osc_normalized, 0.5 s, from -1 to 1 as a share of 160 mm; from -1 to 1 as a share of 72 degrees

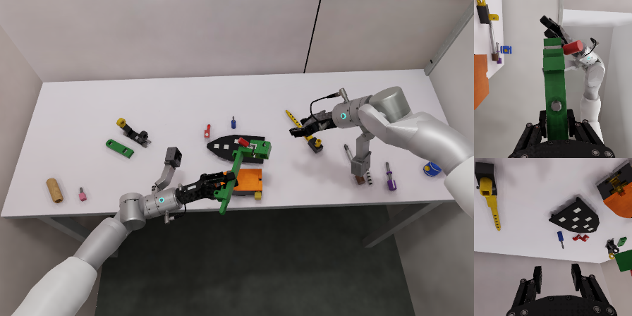R 609 -162 167, 35 51 -79, -71 69 13, 40. L 467 13 151, 24 -95 18, 9 21 97, 26. Camera 147 -7 867, 47 1 -88, 0 -100 -1

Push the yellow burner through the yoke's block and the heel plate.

[0.119, -0.422, -0.539, -0.144, 0.032, -0.164, -0.10, 0.000, 0.000, 0.000, 0.000, 0.000, 0.000, 1.00]
